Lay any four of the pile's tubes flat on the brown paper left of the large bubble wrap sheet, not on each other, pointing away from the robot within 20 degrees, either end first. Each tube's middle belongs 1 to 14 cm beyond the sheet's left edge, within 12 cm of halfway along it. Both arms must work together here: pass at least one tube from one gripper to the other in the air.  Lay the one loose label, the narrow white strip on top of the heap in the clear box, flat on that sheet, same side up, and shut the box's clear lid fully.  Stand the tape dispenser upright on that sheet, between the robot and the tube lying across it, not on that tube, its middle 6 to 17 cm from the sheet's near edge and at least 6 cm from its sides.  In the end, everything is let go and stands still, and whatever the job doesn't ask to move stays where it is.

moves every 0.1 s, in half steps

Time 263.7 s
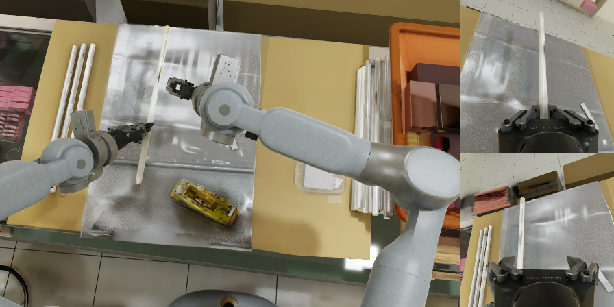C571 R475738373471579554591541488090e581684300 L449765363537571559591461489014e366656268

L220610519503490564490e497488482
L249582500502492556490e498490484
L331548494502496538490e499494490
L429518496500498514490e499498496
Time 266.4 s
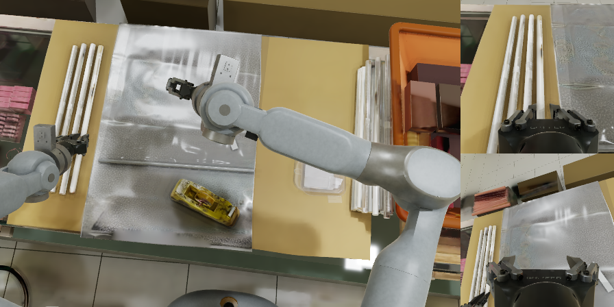C571 R476738373471579554591541488090e581684300 L399787365504578562600500493024e365656267

L498476498
L498474498500500500536
L500472498500500500536
L502472500500500500526
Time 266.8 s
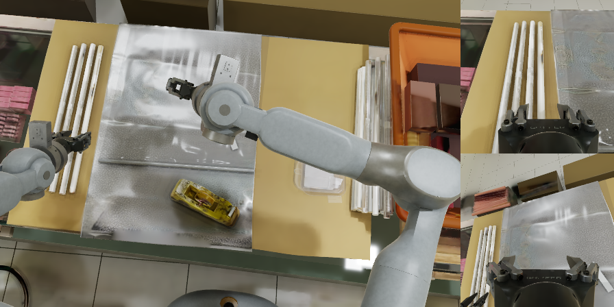C571 R476738373471579554591541488090e581684300 L399782365504578562600500493051e365654264

L502478500500500500509
L500476498498500500532
L500474498498500500531
L500468502500502500521
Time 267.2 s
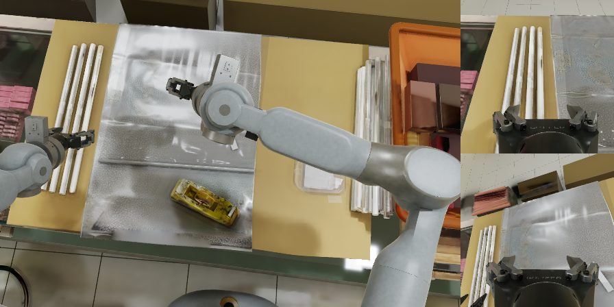C571 R476738373471579554591541488090e581684300 L399776365504579562600500493086e365650262

L500472498500502500506
L498470498
L500470498
L500470500
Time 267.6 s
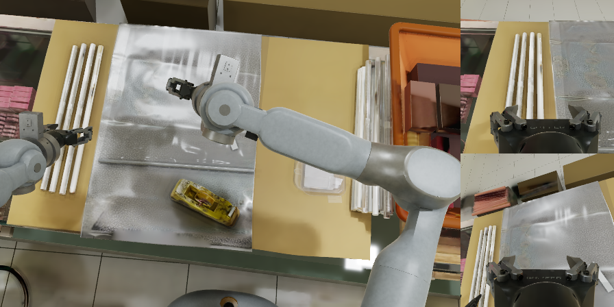C571 R476738373471579554591541488090e581684300 L399770365505579562600500492089e366646259

L500476500
L500488498
hold
hold
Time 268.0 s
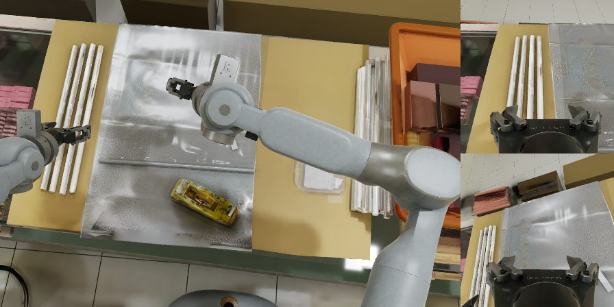C571 R476738373471579554591541488090e581684300 L399768365505579562600500492089e366644258

hold
hold
hold
hold
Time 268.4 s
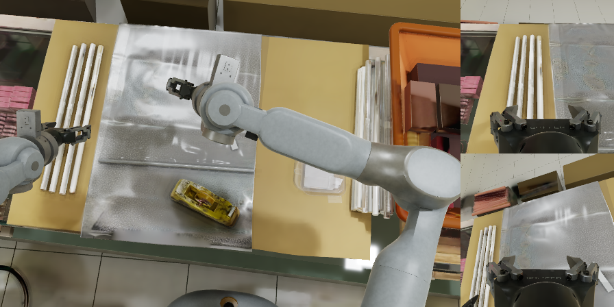C571 R476738373471579554591541488090e581684300 L399768365504579562600500492089e367644258

hold
hold
hold
hold
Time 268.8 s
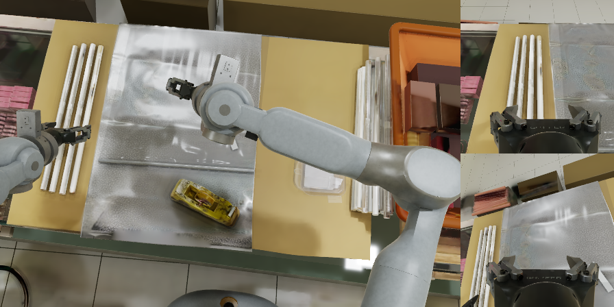C571 R476738373471579554591541488090e581684300 L399768365504579562600500492089e367644258

hold
hold
hold
hold
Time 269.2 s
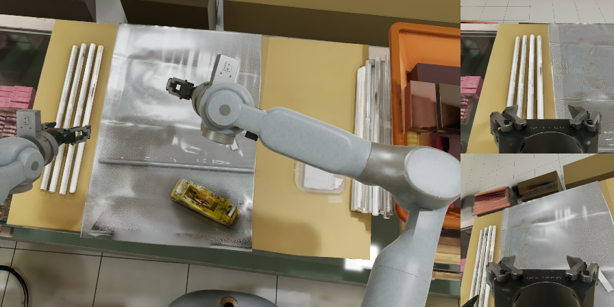C571 R476738373471579554591541488090e581684300 L399768365504579562600500492089e367644258

done
